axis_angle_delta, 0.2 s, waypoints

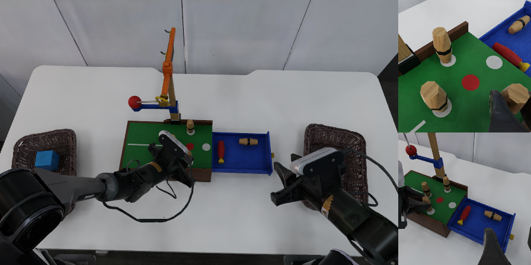R 212 -212 318, 77 35 -53, 41 -91 -1, 37. L 311 14 135, 59 -55 -60, -69 -73 -1, 21. Camera -20 -15 884, 48 -1 -88, -1 -100 1

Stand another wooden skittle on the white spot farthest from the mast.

right position: 0.0 0.1 0.0; rotation: -0.52 0.66 0.54 0.3; gripper: 3.8
left position: 0.0 -0.2 -1.1; rotation: 0.57 0.23 -0.79 0.8; gripper: 0.0
